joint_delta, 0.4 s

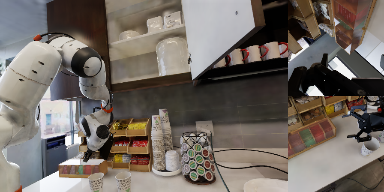R joints -48 36 71 -142 98 157 142, 417 334 215, 15 88 -46, -64 -26 -72, 88. Camera 12 -614 469, 71 69 8, 70 -71 -10

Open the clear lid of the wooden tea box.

R590499437519241469511499
